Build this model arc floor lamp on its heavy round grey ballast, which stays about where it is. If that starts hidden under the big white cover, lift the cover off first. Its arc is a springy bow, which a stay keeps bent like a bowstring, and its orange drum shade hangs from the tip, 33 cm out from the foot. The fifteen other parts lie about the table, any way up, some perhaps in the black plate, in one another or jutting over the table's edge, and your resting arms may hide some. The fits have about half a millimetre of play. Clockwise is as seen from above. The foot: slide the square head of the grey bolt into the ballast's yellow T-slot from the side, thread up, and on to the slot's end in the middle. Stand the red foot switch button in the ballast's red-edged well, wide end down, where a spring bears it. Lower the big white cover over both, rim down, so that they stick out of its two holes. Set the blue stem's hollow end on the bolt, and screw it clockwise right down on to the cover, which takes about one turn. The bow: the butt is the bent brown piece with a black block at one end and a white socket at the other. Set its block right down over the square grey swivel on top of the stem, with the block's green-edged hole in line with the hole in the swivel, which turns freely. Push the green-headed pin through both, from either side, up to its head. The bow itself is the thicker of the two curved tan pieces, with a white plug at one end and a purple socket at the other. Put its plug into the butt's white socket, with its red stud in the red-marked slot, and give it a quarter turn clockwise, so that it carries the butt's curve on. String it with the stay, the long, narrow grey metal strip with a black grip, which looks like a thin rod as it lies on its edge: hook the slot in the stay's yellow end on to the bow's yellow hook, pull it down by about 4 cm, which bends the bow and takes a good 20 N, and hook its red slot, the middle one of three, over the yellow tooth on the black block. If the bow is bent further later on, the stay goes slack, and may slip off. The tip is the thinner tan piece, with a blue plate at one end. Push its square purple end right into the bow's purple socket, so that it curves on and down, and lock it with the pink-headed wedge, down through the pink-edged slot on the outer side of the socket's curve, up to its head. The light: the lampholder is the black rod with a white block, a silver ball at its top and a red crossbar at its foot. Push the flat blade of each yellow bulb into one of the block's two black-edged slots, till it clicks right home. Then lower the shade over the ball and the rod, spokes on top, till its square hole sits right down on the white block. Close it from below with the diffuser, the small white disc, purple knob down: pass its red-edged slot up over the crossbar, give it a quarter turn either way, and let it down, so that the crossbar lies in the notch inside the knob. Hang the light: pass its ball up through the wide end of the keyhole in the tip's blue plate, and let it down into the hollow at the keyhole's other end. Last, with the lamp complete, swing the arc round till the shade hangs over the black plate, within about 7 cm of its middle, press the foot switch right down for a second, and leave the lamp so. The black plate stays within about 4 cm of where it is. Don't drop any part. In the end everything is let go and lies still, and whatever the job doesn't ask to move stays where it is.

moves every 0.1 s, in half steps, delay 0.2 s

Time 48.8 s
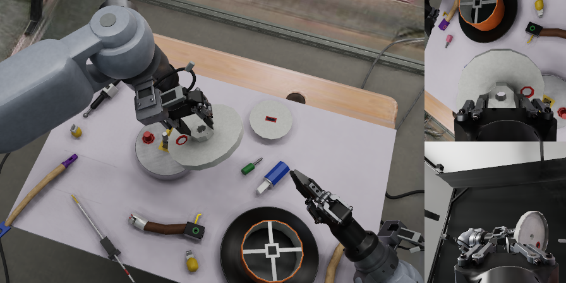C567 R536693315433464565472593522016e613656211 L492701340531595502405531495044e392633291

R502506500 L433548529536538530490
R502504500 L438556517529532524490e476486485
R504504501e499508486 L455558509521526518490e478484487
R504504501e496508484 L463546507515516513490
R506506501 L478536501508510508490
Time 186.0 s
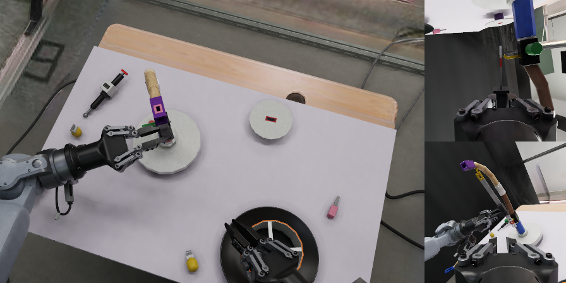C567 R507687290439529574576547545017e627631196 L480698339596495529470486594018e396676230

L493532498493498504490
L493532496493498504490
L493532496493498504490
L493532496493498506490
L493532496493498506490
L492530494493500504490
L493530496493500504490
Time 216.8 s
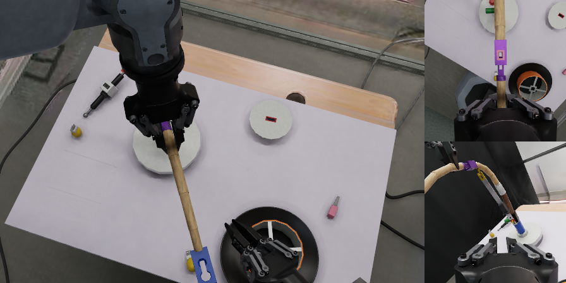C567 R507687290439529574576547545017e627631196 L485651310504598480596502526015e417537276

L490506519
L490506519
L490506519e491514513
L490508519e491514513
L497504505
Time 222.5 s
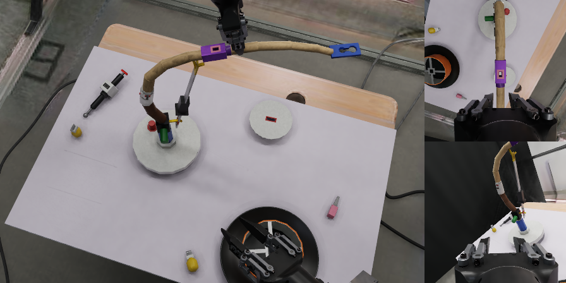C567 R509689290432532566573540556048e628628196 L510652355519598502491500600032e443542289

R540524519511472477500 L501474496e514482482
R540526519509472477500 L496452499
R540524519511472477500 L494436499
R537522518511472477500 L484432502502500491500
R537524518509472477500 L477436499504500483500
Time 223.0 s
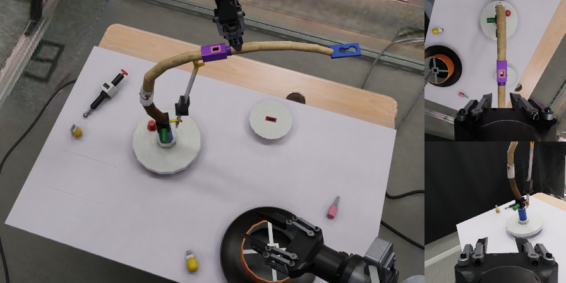C567 R518696293423542548560520578050e629623199 L509643354519598501490501600032e440539285

R542528520510466473500 L460456497504500466500
R548534521513462468500 L455474495503502454500e363510472
R556538525514456464500e492500551 L442492490502500442500e337538472
R559542522515450461500e488500561 L439498488503498435500
R562538532517450461500 L437502487502498434500
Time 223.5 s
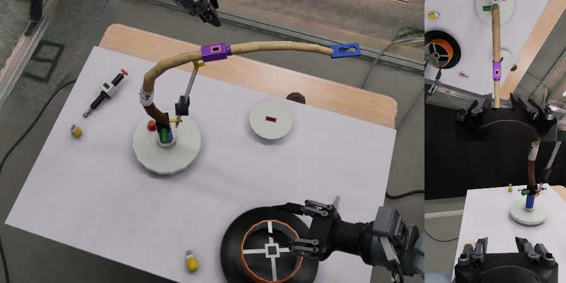C567 R529704295423559525530499595050e628620209 L499632356550586506491498600032e415543278

R561538530515450461500 L439500488504500433500
R560540524515450461500 L440496490504500433500
R560542524515450461500 L436498493504500433500
R557542523515450461500 L437496495504498433500
R557540523515448461500 L432500500502498434500
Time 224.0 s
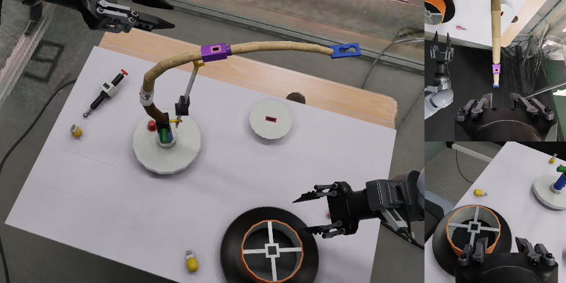C567 R544714302443582503479482596050e624618226 L483631354591541508491500600032e380568271

R558540519513448462500 L445500501503498446500
R557540521513448462500e475498547 L454504507503496460500
R556540519513450462500e475500541 L480498503501498479500
R550540519514450464500 L493504504
R544534512513456468500 L502494501
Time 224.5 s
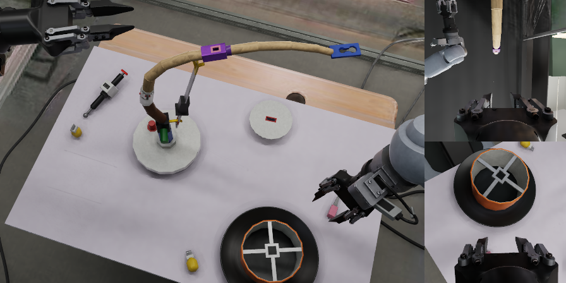C567 R559724308477597495432487572050e617615239 L471631353599500510490502599032e370588269

R536526512510464473500 L502496500e495516495
R524518506506476482500 L502496500e492518494
R511512503503484489500 L500494500
R508506500502492493500 L502496500
hold
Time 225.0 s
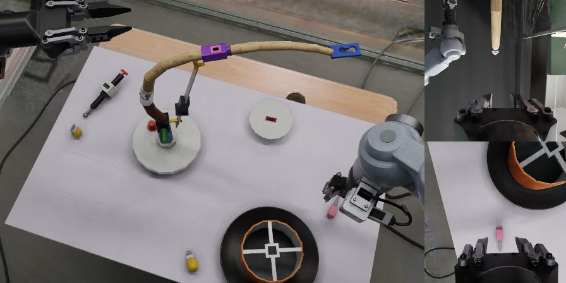C567 R568731311499600500413500549050e614614245 L471631354599500510490502599032e369591269

hold
hold
hold
hold
hold
hold
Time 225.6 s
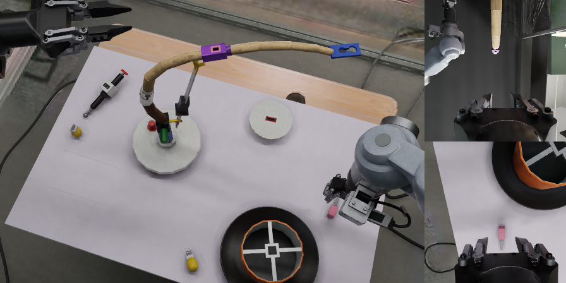C567 R567731311500600500412500547050e613615246 L472631353599500510490502599032e369591269

R496520501500500500487
R494542501500500500487
R497552495498500500490
R501548494
R501540498
R500534498
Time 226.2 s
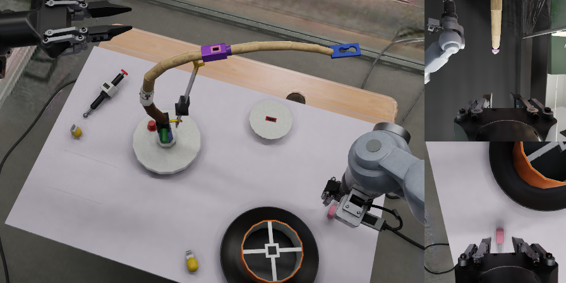C567 R567739311500600501412500547037e612618247 L472631353599499510490502599032e369591269

R501524498
R501518496
R501510498500502500463
R500506498500500500463
R500504498498500500475
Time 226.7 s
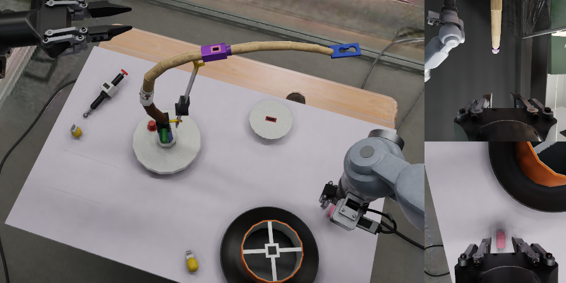C567 R567744311500600500412500548025e610621248 L472631353599499510490502599032e369591269

R499504496498500500487
R499504496500500500487
R499504496500500500487
R499504496
R499504496
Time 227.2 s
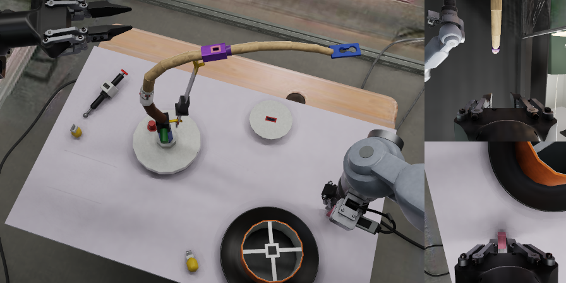C567 R567744311500600501412500547014e610620248 L472631353599499510490502599032e369591269

R499504496
R499504496
R499504496
R499504496
R499502496
R499502496
R499504496
R499478496
R499454496
R497430505501504506490
R492420508504508509490
R483418513507522521490
R468418514510534533490
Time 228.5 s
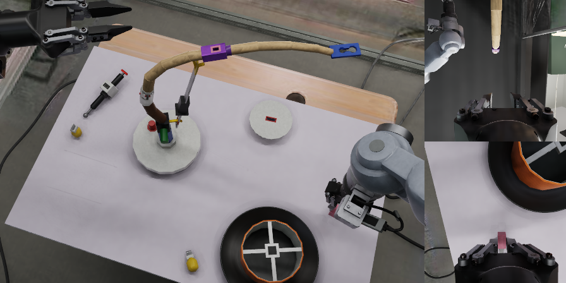C567 R566733310497600500414497551014e614617243 L472631353599499510490502599032e369591269

R466416521512544540490
R459414525511548545490
R454410532511550545490
R450410533511550543490
R446406532509550543490e522518437
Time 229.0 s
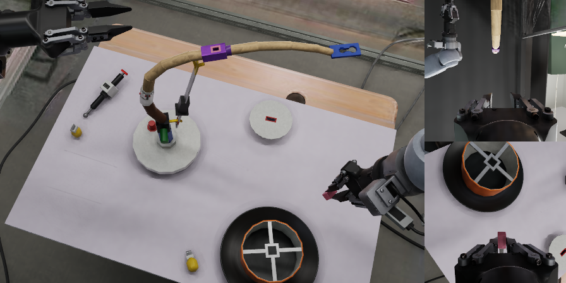C567 R557712315464592517448465578014e623613228 L472631353599499510490502599032e369591269

R443402528509548545490e518522438
R440396523511550545490
R441392519509550543490
R434388510509548543490
R436386508511548543490
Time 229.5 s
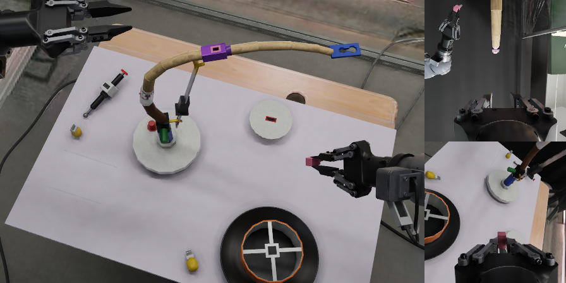C567 R544687323446570546508449586014e628617213 L472631353599499510490502599032e369591269

R433392504512546540490
R434398506512544538490
R433408510511538534490
R434418518510534531490
R437428528509532529490
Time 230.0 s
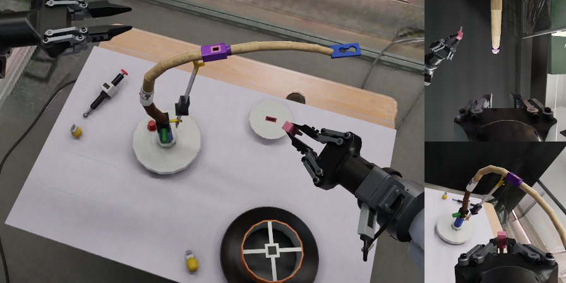C567 R530661327453545576561454565014e627624210 L472631353599499510490502599033e369591269

R440434533509532527490
R441440543509532527490
R439442552509532529490e431554612
R438446565507534529490e411544625
R436444574509534527490
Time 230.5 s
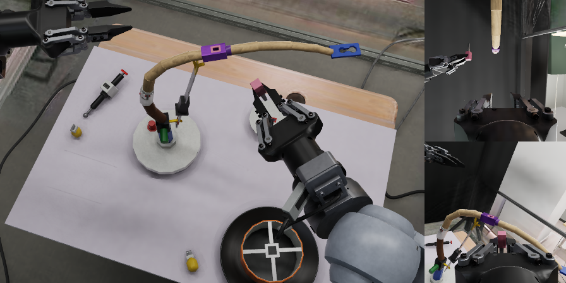C567 R515646337471529591588470537014e614639229 L472631353599499510490502599033e369591269

R442460566508530523490
R455480559505526519490e411510582
R470498545503518514490e446488557
R478504534504512507490
R490508517503506503490
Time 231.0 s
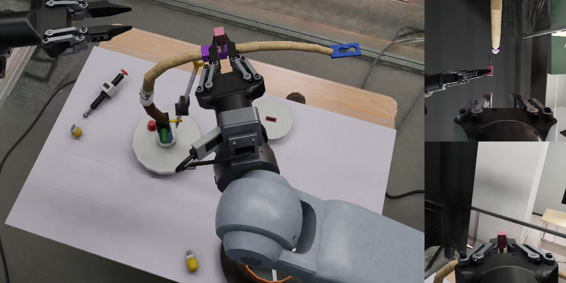C567 R502637352491520598598486512014e593647252 L472631353599499510490502599033e369591269

R497504505
hold
hold
hold
hold
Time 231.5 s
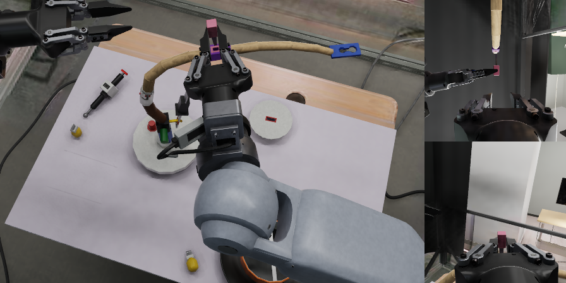C567 R501638354493518598599488509014e589647256 L472631353599499510490502599033e369591269

R500502500
R500506498
R500508498
R501508498e512480505
R501504498e512478505
R502498500
hold
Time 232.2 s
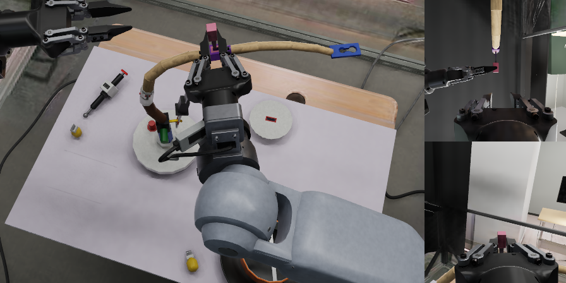C567 R501640354493518598599488509014e590646256 L472631353599499510490502599033e369591269

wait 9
R500504500
R500506500
R500508500e507486502
R500510500e509486502
R502506501
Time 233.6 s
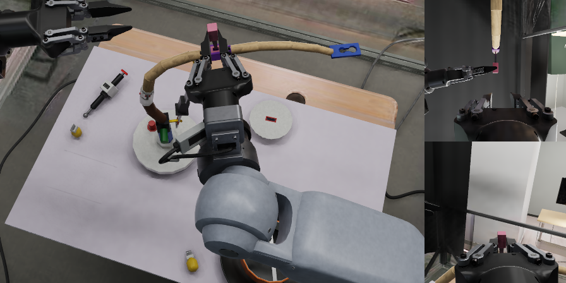C567 R501641354493518598599488510014e591644256 L472631353599499510490502599033e369591269

R502508501
R502508501
R502510501
R500508502
R500506500
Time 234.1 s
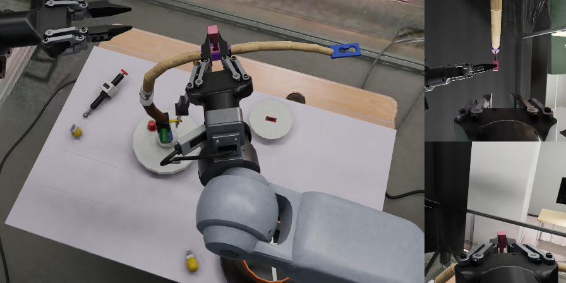C567 R501642354493518598599488509014e592643256 L472631353599499510490502599033e369591269

R498504500
R498504500
R498504500
R498504500
R498504500
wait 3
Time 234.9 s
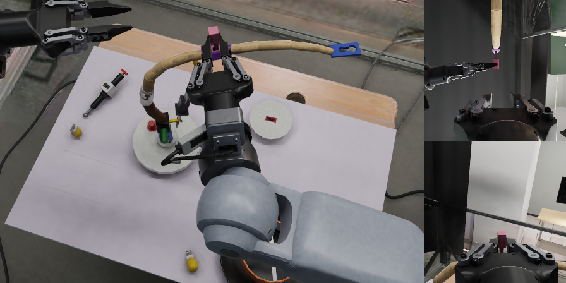C567 R501643354493518598599488509014e592643256 L472631353599499510490502599033e369591269

hold
R500506498
R498512499
R500514498496500499490
R501512498494500499490
R500506502502500500490
R501504504508498500490
R502516501
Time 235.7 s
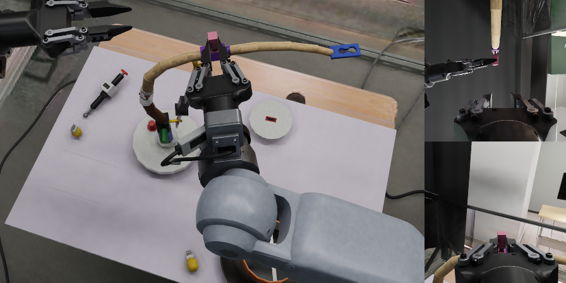C567 R501645354493519598599488510014e592644256 L472631353599499510490502599033e369591269

R506518499496502499490
R501514498
R500508500
R502506501
R502504500
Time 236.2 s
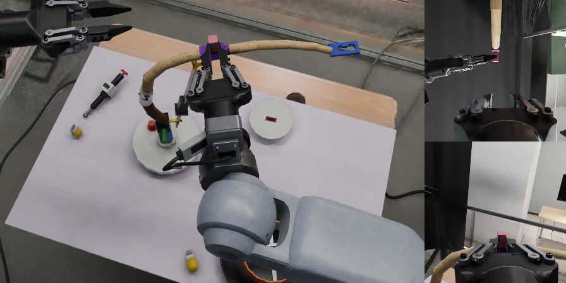C567 R501648354493519598599487510014e592645255 L472631353599499510490502599033e369591269

R502504500
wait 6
R498502500500498500519 L489522507498496507517
R500500500500498500519 L480546511495492514517
R500500500500500500516 L466572514490488519512
R502494501502502500505 L461586518487484522500
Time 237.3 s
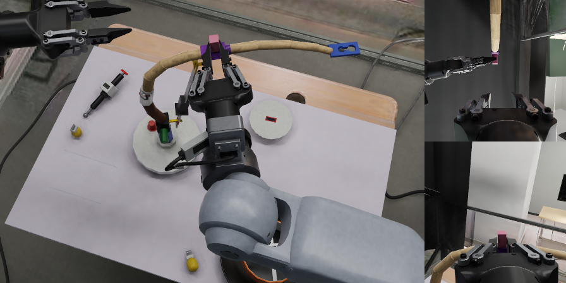C567 R501649354492519598599487511027e592645254 L470635355599504513487503599046e368592268

R502492493 L459592518487482524500
R503492487 L461590518487484524500
R503490468 L461588518487484524500
R505488453 L457592519488484526500
R502486448 L457594519487482524500
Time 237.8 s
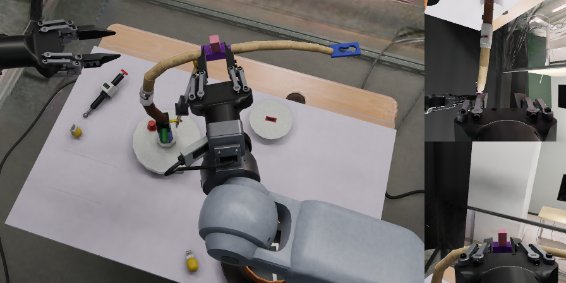C567 R502648351493518598599487509032e593645254 L459659360593528526471509595049e366594264

R502486448 L455598519488482526500
R501490469e502516485 L453610518484482529500
R500494490e500514490 L449618519483480531500
R502494501 L447622519483480533500
R502492501 L447620517483480533500
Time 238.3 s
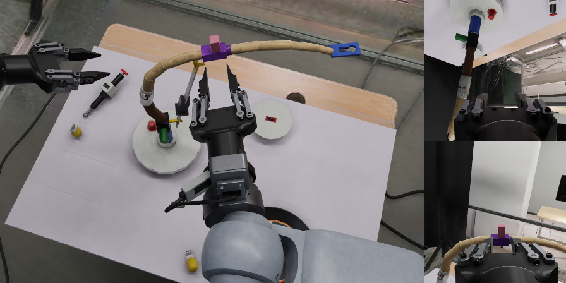C567 R502647342493519598599487510032e595647251 L446688366575555537450510586049e370591270

R500494502 L447620517483480531500
R500494502 L447618519483480531500
R502494501 L447618519483480531500
R502494501 L451612520485482531500
R502494501 L459596516486486526500
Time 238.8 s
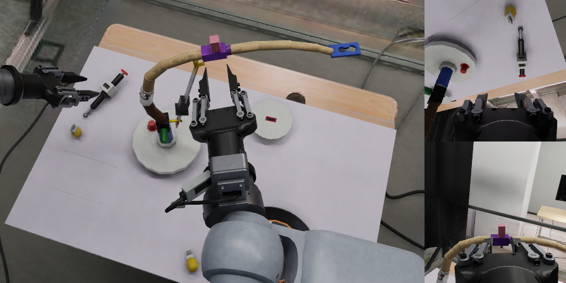C567 R502647342493519598599487510032e595648250 L432718372549578540432506573049e381589284

R502494501 L466580513489488521500
R502494501 L474556511494490516500
R502494501 L483538506494494510500
R500496502 L493516506
L497504505
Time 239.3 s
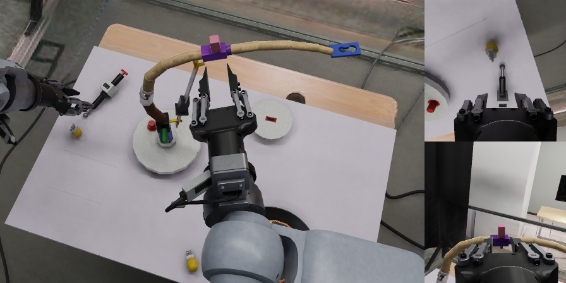C567 R502646342493519598599487510032e595648250 L425733374534586537425501566049e389592294

hold
hold
hold
L508518508500500500487
L514538515500500500487
L516544517500502500490
